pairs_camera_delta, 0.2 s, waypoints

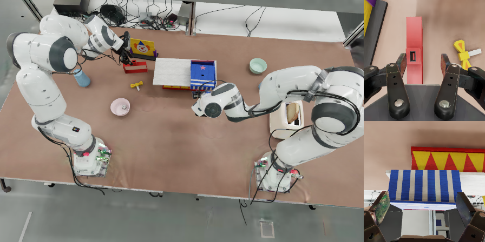R 128 -166 1167, 0 -35 94, -100 -1 -1, 85. L -327 -389 1316, 38 33 86, 9 91 -39, 50. Camera 1190, 2 -40 -92

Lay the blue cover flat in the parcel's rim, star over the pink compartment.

R: position x=-2 y=-7 z=+3 rotation rx=+0.5 ry=-0.2 rz=+0.2 | L: position x=-9 y=-15 z=+9 rotation rx=-0.4 ry=+0.6 rz=-0.9 grip=-1
